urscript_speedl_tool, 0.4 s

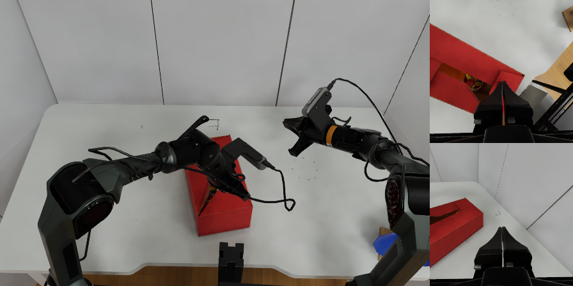R 195 758 658, -64 43 64, 62 -21 75, 0. L 42 822 501, 32 94 15, 65 -10 -75, 0. Camera 980, 0 79 62, 100 0 0

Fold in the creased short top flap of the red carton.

speedl(in_tool([0.000, 0.000, 0.000, 0.00, 0.00, 0.00]), a=5) # right
rq_move(255) # right
speedl(in_tool([-0.041, -0.070, -0.077, -0.08, 0.05, 0.40]), a=5) # left
rq_move(255) # left
